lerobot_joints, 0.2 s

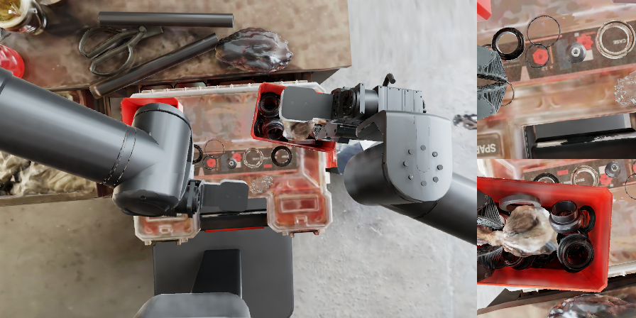R joints -26 -63 50 -140 22 73 77, 311 -252 69, 2 10 -99, 99 -14 0, 21. L joints 81 172 56 -122 112 55 34, 202 31 20, 4 1 -100, -99 12 -4, 2. Camera 260 -83 769, -3 0 -100, -4 -100 0
{"right_j1.pos": -25.8, "right_j2.pos": -63.3, "right_j3.pos": 50.0, "right_j4.pos": -139.7, "right_j5.pos": 21.9, "right_j6.pos": 72.6, "right_j7.pos": 77.3, "right_grip.pos": 22, "left_j1.pos": 81.2, "left_j2.pos": 172.2, "left_j3.pos": 55.7, "left_j4.pos": -122.0, "left_j5.pos": 112.1, "left_j6.pos": 54.9, "left_j7.pos": 34.4, "left_grip.pos": 2}

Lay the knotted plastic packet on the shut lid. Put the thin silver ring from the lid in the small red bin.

{"right_j1.pos": -25.8, "right_j2.pos": -63.4, "right_j3.pos": 49.9, "right_j4.pos": -139.9, "right_j5.pos": 22.1, "right_j6.pos": 72.7, "right_j7.pos": 77.5, "right_grip.pos": 0, "left_j1.pos": 81.1, "left_j2.pos": 172.2, "left_j3.pos": 55.8, "left_j4.pos": -122.2, "left_j5.pos": 112.3, "left_j6.pos": 55.0, "left_j7.pos": 34.1, "left_grip.pos": 0}
